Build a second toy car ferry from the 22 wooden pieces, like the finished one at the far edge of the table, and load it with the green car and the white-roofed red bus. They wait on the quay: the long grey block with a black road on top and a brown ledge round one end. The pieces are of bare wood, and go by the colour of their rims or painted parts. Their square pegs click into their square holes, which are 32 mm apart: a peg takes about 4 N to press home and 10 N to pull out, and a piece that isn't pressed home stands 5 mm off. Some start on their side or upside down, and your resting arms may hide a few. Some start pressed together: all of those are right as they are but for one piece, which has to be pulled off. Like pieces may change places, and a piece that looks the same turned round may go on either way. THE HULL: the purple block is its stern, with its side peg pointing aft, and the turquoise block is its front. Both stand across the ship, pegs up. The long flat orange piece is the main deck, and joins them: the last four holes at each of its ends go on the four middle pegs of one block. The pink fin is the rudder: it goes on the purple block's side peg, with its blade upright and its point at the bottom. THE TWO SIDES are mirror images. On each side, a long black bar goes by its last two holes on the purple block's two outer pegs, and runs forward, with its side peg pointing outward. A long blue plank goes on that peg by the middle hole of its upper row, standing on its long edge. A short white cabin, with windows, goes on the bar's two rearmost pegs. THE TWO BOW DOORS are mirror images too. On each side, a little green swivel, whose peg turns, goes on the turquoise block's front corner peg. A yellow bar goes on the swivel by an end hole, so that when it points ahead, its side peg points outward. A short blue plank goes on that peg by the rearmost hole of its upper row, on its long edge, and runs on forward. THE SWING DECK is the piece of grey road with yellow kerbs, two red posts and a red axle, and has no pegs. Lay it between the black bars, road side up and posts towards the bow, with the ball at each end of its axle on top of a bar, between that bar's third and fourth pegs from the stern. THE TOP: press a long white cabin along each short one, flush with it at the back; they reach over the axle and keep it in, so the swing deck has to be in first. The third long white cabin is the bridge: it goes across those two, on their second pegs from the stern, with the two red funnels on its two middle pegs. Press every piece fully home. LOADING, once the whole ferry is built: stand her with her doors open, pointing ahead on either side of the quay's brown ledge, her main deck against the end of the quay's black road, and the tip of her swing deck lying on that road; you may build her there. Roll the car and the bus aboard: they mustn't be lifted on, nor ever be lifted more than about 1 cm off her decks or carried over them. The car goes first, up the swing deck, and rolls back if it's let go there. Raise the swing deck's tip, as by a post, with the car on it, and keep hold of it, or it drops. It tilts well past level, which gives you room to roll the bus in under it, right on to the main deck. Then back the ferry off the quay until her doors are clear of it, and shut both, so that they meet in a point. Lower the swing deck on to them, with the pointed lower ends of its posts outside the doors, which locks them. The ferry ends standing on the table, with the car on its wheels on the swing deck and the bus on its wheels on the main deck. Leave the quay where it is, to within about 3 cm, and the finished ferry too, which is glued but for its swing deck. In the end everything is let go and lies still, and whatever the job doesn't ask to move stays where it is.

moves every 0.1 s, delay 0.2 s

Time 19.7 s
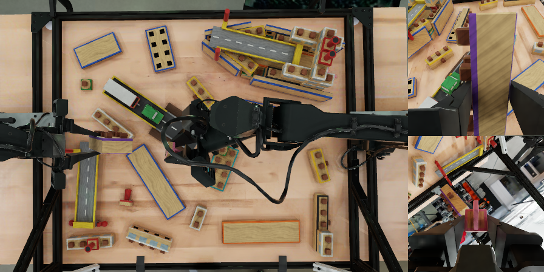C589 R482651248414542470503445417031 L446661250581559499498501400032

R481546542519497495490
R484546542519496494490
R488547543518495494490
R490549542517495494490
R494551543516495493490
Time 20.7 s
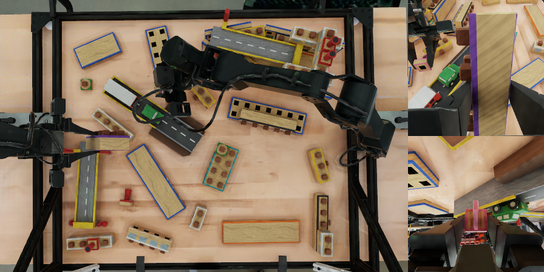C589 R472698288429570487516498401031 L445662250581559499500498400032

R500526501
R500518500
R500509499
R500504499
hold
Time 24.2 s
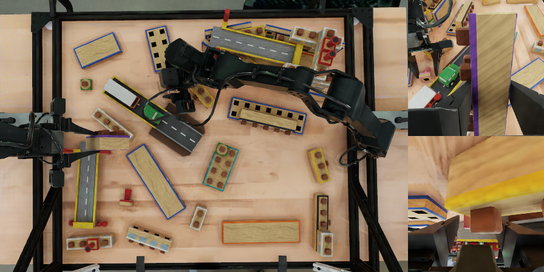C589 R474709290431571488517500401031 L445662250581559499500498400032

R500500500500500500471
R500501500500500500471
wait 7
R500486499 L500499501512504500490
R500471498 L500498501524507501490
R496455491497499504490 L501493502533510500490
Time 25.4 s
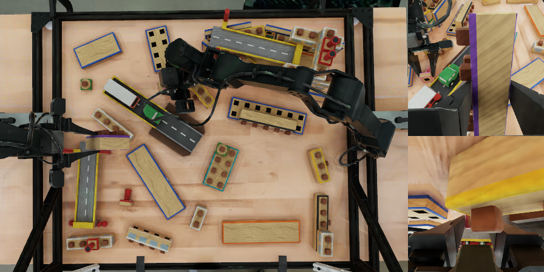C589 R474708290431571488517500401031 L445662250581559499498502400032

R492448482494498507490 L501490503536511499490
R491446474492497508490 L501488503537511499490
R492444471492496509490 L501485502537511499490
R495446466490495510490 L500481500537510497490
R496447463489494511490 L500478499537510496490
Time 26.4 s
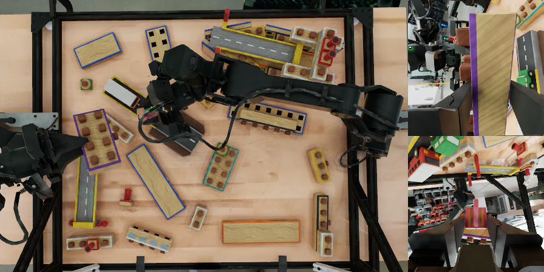C589 R469661260419541458535477409031 L445647250588536530476590464032

R501496495
hold
hold
hold
hold
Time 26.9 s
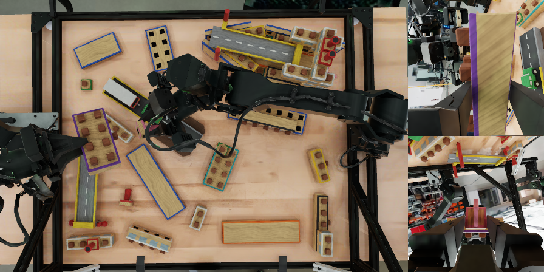C589 R470658257419537455538475411031 L445647250588536530475590464032

R496498499 L507504502
R492497498 L513507503499500501490
R493497498 L516508503
R498499499 L515507503
L509504502
L503502500
hold
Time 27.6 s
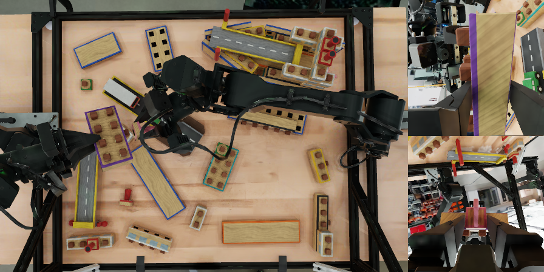C589 R468657256419537455538475411031 L452650252588537530475589463032

hold
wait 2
R499499500501500497490
R497496499502499495490
R496497499501500496490
R496498499
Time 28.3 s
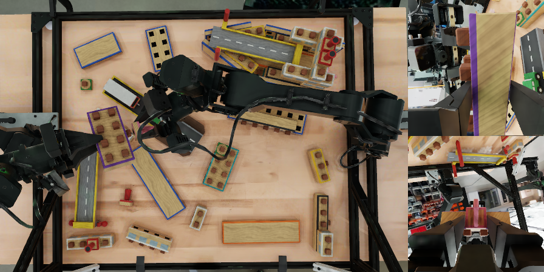C589 R468656256420541455537475411031 L452650252588537529475589463032

R497500499
R496498499
R496497497
R496496498
R495496497500499501490
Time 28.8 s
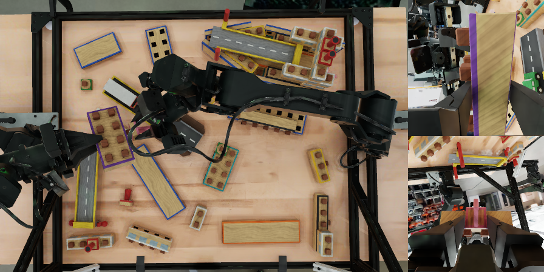C589 R466656256421543456537474411031 L451650252588537529474589463032

R494493496 L501501501
R495492496500499503490 L501501500501499501490
R495492496501499504490
R496493496 L500502500
R496491495 L501502501
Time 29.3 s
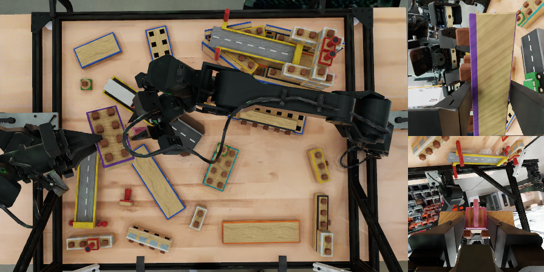C589 R465656255421542455537475411031 L451650252588537530475590463032

R497492496 L501502500
R498493495 L500503500
R499498497 L500502500
R501501500500500500490 L500501500500501500490
R501502501 L500500500
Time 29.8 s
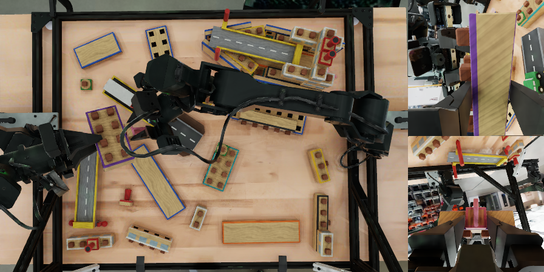C589 R464656255421542455537474411031 L451650252588537530475589463032

R501504501500501499490
R500503500
hold
hold
hold
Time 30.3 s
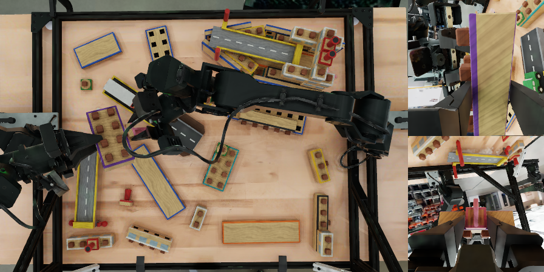C589 R465656255421542455537474411031 L452650252588537530474589463032

hold
R507503502500500502490 L499499501499500502490
R514505504499500505490 L500500501499500504490
R510505503499500504490 L500500500499500503490
R504500500
R500498500
hold
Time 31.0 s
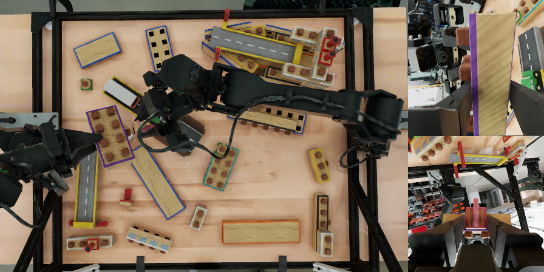C589 R468658256419539456537475411031 L452650252587540529472588462032

hold
hold
hold
R498498499501499500490
R497498500501498500490
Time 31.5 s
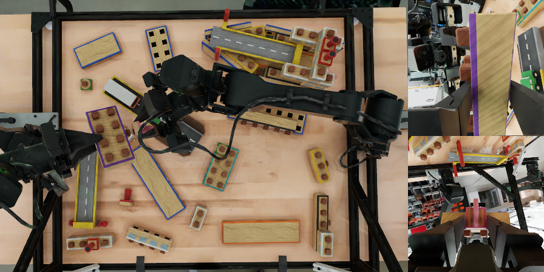C589 R468657256419538455538475411031 L451650252587541529471588462032

R497498499
R497499499
R497499498
R497498499
R498498500
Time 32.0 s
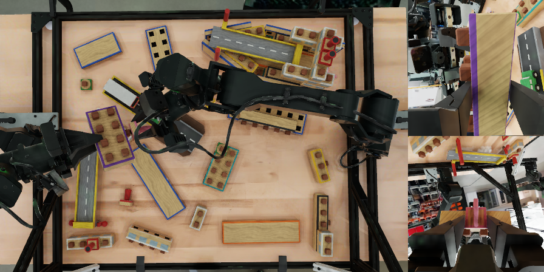C589 R466656256420538454539476411031 L451650252587541529471588462032

R499498501
R500498500
R500497498
R500498499
R499500499
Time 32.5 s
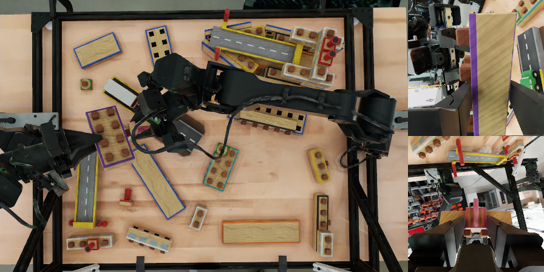C589 R466657256420539454539476411031 L451650252587541529471588462032

R499500501
R500498501
R500498500
R500497499
R500499499
R499500499
R498498499
R497495499
R496494497 L500500500
R495493496500499502490 L501501501
R495492495500499503490
R495490495501499504490 L501502501
R500500500500500500490 L500500500
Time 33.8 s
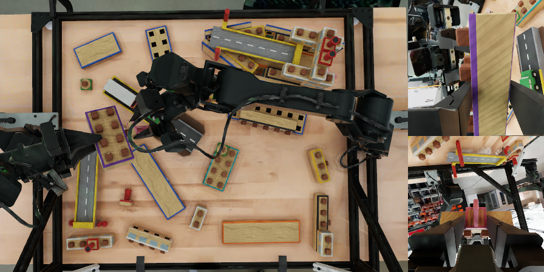C589 R465656256421539454539475411031 L451650252587541529472588462032

R500500500 L500500500
R501501498 L499501500
hold
hold
hold
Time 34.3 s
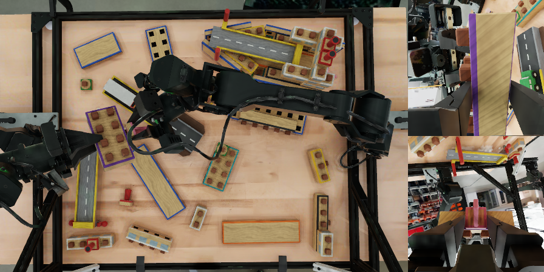C589 R464657255420539454539475411031 L451650252587541529471588462032

hold
R508501501 L501499500499501500490
R515503503500502500490 L501498499
R511501504
R503499502
hold
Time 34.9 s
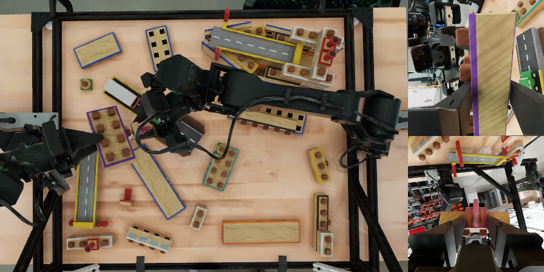C589 R468657256419538455538476411031 L452650252587541528471588462032

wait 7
R500502501
hold
R497500499
R495498498499499501490
R496498499
hold
hold
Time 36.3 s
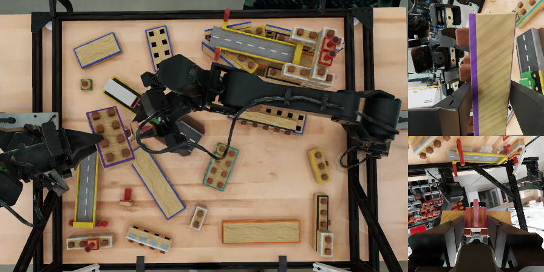C589 R467657256419538454539475411031 L452650252587541528471588462032

hold
R499500499
R498498498
R497498498
R496498499
R497498499
R498499499
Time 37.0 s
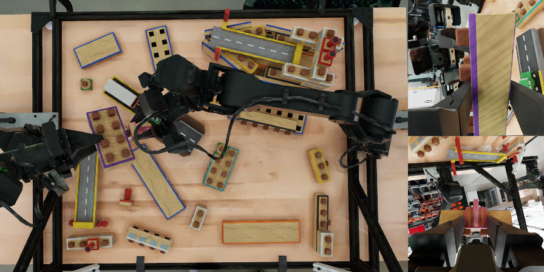C589 R466657256420538454539475411031 L452650252587542528470587462032

R500499499
hold
hold
hold
hold
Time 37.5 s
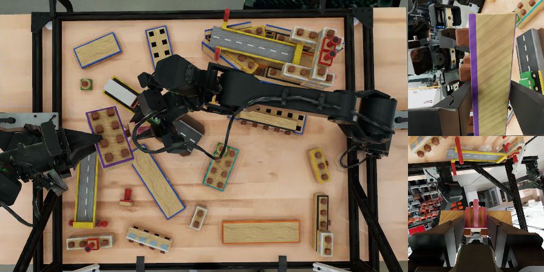C589 R466656256420538454539475411031 L451650252587541528471588461032

hold
R499500501
R498499500
R497497499
R497498500
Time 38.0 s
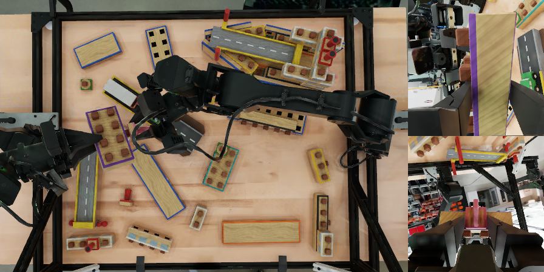C589 R465656256419538454539475411031 L452649252587541528472588461032

R497498500
R498499499
hold
hold
R500499499
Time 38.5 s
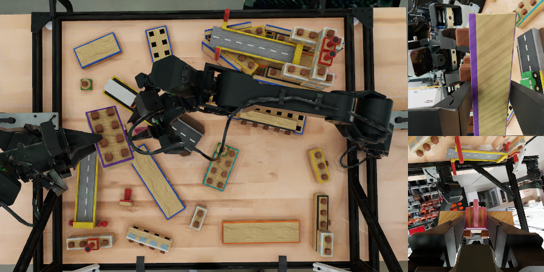C589 R464656255420538454539475411031 L451649252587541528471588462032

hold
R500500501
hold
R500500500
R500500499
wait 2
R501500499
hold
R500499499
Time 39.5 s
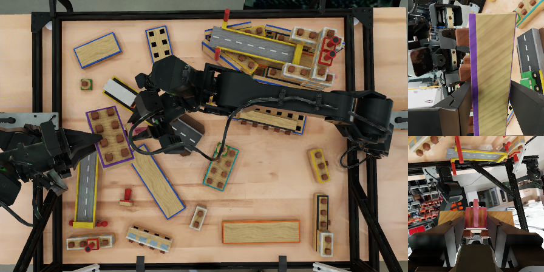C589 R464656255419538454539475411031 L451650252587541528471588462032

hold
R501498500
hold
hold
R500499501
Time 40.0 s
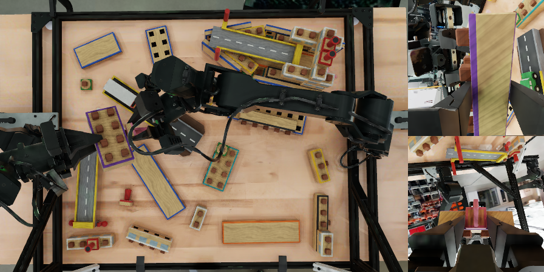C589 R465656255420538454538474411031 L452649252587541528471588462032

R500500501
R499498501
R498500501
R499500502
R500500500
R499499499
R498500499
R498499500
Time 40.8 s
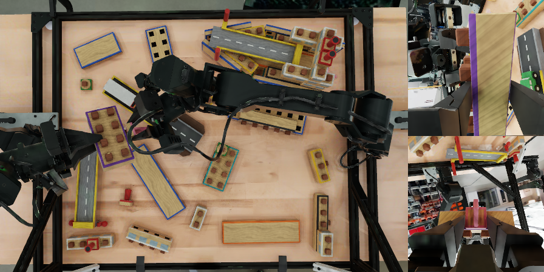C589 R464656255420538454538474411031 L451650252587541528471588462032

R499497499
hold
R500498500
R500498499
hold
R499497499
hold
R499498500
hold
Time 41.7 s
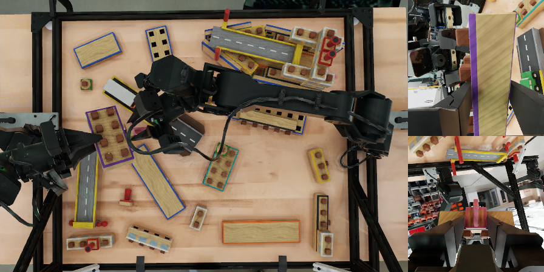C589 R464656255420539454538474411031 L451650252587541528471588462032

R499498499
R500498499
hold
hold
R500500500
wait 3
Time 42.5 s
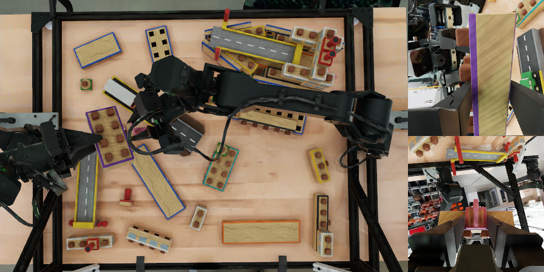C589 R464656255420538454538474411031 L451650252587541528471588462032

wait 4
R497496499 L501500500
R495494496500500501490 L500501500
R496494498
R497496497
R498495497
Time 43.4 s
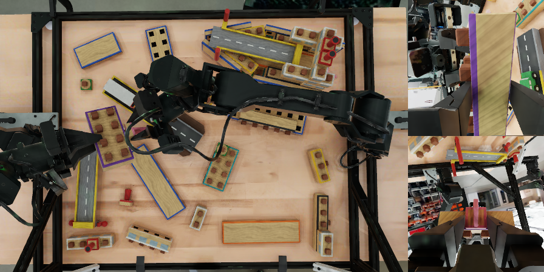C589 R464656255420539454538473411031 L451650252587541528471588461032

R498495498
R498496498
R498496498
R498496498
R498496498
R498496498
R498495498
R498495498
R498495497
R498496498
R498496497
R498496498
R500500500500500500490 L501500501
R502503502500500498490 L500498501
R502506503 L499498500500500499490
R501505502499500498490 L500497499
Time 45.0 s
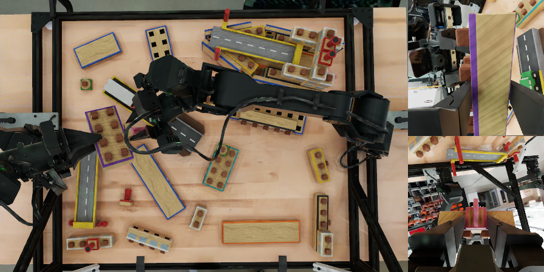C589 R464656255420539454538473411031 L451650252587541528471588461032

R501507502
R500503501 L500497500
R500504501 L500498500
R500504501
R500504501
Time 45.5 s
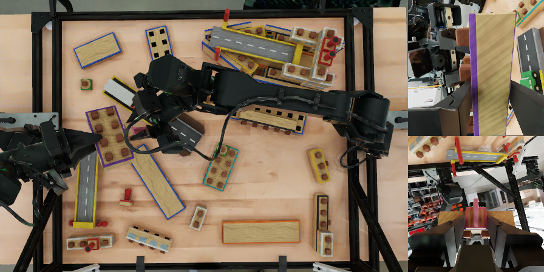C589 R464656255421539453539473412031 L451650252587541528471588461032

R500504501
R500503501
R500502501
R500502501
R500502500
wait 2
R508500501501501502490 L501501500501501500490
R516499501502501503490 L501503500
R512500501 L501503501
R504496500
R500494500
R500495499
